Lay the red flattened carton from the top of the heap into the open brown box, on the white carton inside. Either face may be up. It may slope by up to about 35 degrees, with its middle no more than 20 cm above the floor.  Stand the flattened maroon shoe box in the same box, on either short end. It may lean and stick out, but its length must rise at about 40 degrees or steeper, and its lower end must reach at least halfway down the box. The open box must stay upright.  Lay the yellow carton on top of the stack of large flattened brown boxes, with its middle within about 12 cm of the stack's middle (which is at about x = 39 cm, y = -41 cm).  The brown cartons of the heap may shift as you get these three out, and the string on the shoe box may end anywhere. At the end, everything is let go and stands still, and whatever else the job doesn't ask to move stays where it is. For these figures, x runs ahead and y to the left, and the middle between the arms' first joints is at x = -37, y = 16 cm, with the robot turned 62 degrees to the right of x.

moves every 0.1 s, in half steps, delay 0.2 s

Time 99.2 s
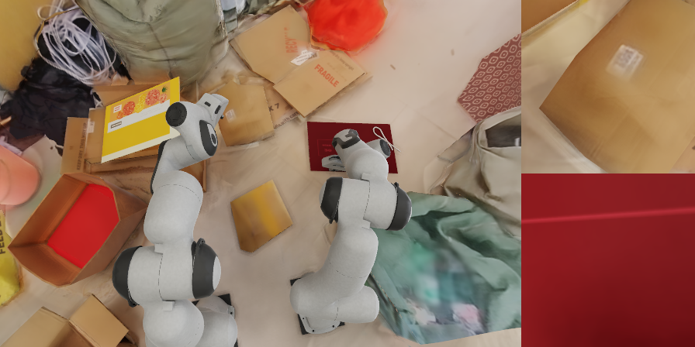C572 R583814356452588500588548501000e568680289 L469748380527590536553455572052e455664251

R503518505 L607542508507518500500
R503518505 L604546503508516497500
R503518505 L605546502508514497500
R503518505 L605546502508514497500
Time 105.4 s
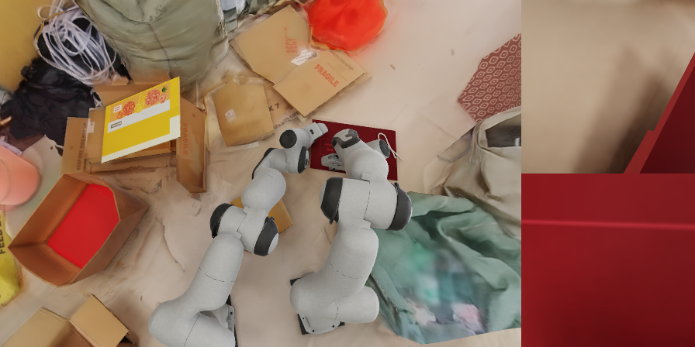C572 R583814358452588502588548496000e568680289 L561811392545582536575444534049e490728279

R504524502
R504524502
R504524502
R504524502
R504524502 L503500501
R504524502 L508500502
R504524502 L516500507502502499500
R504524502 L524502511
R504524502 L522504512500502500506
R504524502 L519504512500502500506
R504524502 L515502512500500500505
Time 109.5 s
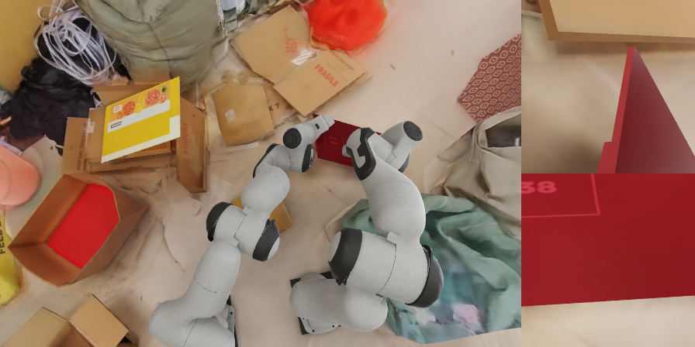C572 R600757346485599502596515478000e565654247 L562783392544575550574438527013e489707275

R534406438494524480500 L479406482514500500488
R532426416496526490500 L478402481512500504489
R530436405500528496500 L476400480513498509490
R523454420500522500500 L476400480508498516491
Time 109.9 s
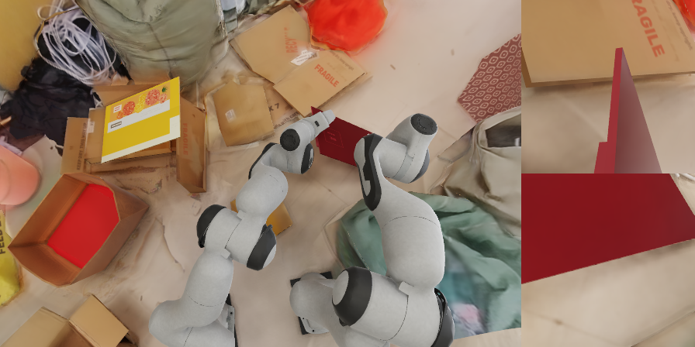C572 R607738336499600499593501463000e564651230 L558766389543570557574436522010e487693269

R517466440500516500500 L476402477504498521491
R505486478499508498500 L473406477499502529492
R501496494 L469410477498506534492
R499502506 L467416474496510538493
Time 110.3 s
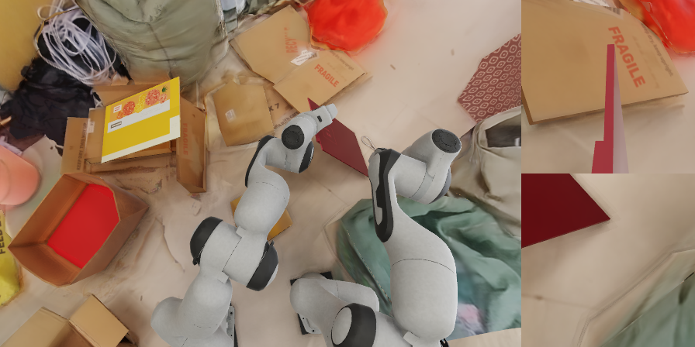C572 R611729321499600499586500449000e563652214 L552745386534572561581445519008e487679259

L465416475494510539493
R502500503 L459416472495512536493
L457414473496514531493
L450418470499516524493
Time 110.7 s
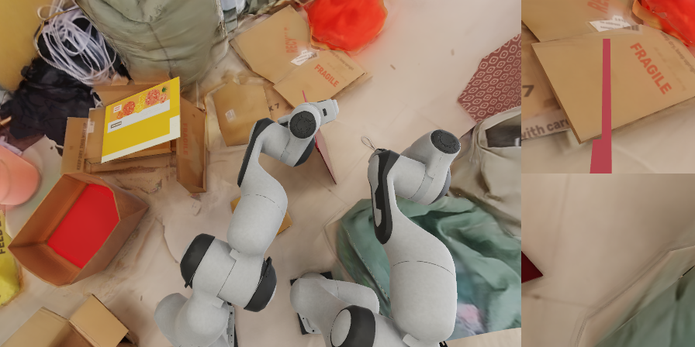C572 R611729320500600499586500449000e562652214 L544727381518580557594469515007e484670248

L444422467498516523493
L434428466499514517493
L428430468500512514494
L417438470500512512494
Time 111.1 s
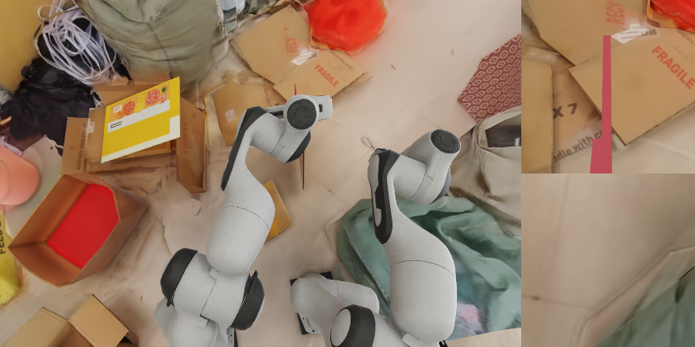C572 R611729321500600499586500449000e562652214 L531710375508584554599486506007e477662240

L414442469501512509494
L432454474500510504494
L451466482500508504494
L485488491
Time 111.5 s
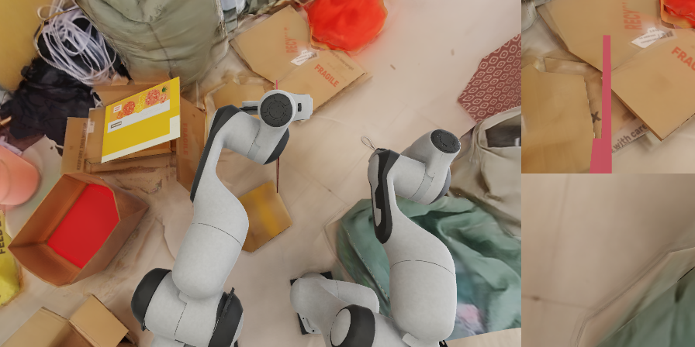C572 R611729321500600499586499449000e562652214 L511696368506584554600494498007e467656231

L502496499
L509500499
L508496502
L508496502
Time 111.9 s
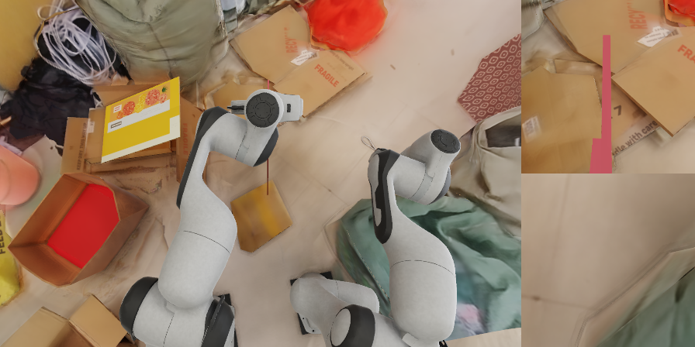C572 R611729321500600499586500449000e562652214 L508695367506584553600495497007e463655229

L508496502
L506498501
hold
hold
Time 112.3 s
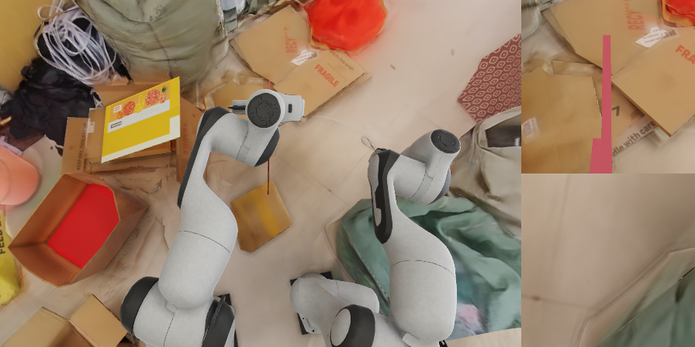C572 R611729321500600499586500449000e562652214 L509695367506584554600495496007e463655229

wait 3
L477484498
L456470497500502500494
L416446491497506499494
L399434486497510499494
L388428488497510499494
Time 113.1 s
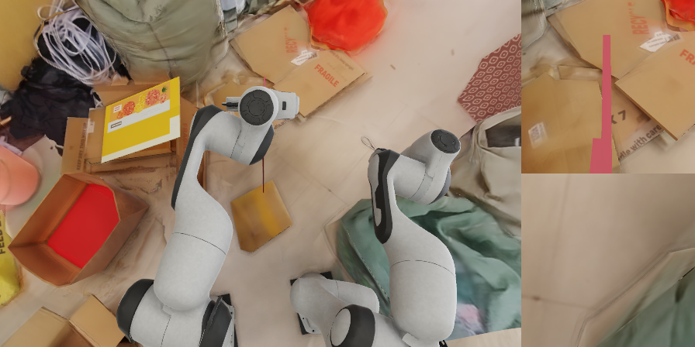C572 R611729321500600499586500449000e562652214 L501689367506584554600496494007e461654227

L394432489497508499494
L399434490497508499494
L397432490498510501494
L395430488497510499494
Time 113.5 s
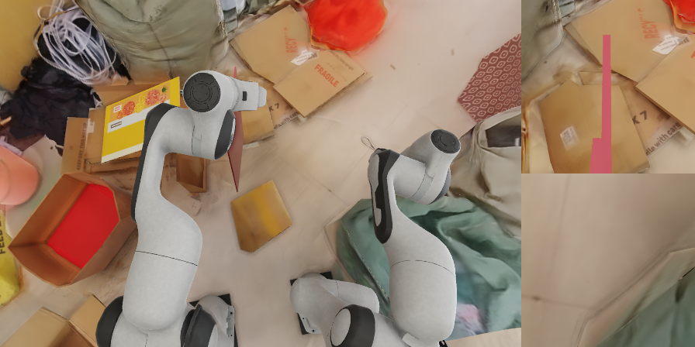C572 R611729321500600499586500449000e562652214 L477674365509585552599496489007e454652222

L395432488497508499494
L400436480497508499494
L402442472497510499494
L407448454497510499494
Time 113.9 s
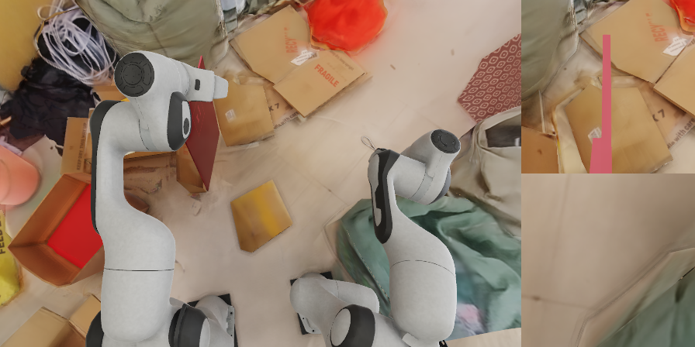C572 R611729321500600499586500449000e562652214 L455659362512585551598497483007e451652221

L411450441500510500494
L418458422500510500494
L420466414499510498494
L420472406497510499494
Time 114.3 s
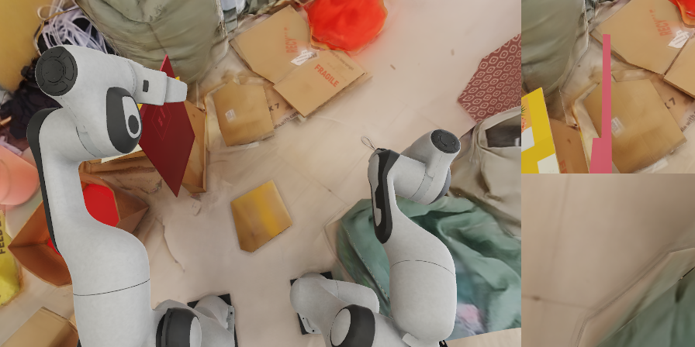C572 R611729321500600499586500449000e562652214 L435649351514585550597498476007e446652216

L420470406497510499494
L421470405498510501494
L421470405498510501494
L417474410498508501494
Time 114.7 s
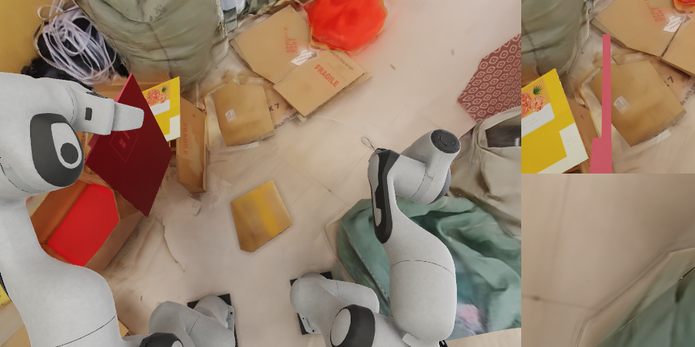C572 R611729321500600499586500449000e562652214 L418642331518586548595497469007e440652205

L414478412498508501494
L410486424500508504494
L409490430502508506494
L401498437503508508494
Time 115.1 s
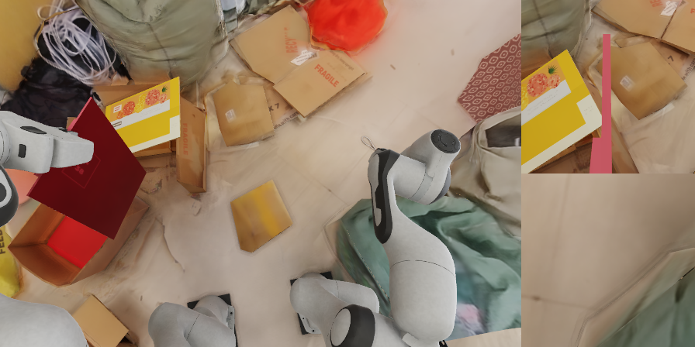C572 R611729321500600499586500449000e562652214 L400637313518586547593500464007e436653198

L399504441503506508494
L395508446504506510494
L397510449504506510494
L418508460503504508494
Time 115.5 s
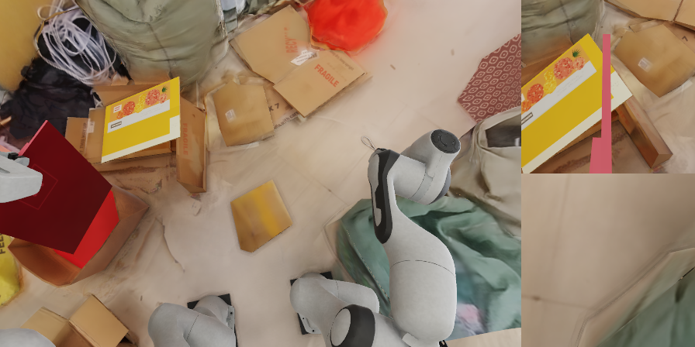C572 R611729321500600499586500449000e562652214 L379637300514586548591507460007e433654196

L441506473502504506494
L474502493
L493502500
L505500504
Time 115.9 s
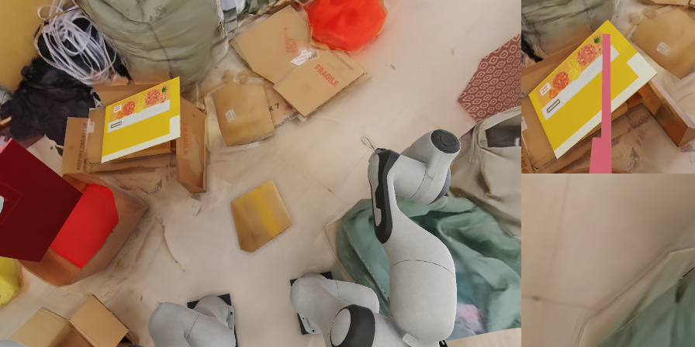C572 R611729321500600499586500449000e562652214 L365638294511586550590512458007e431655196

hold
hold
hold
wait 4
L505520497
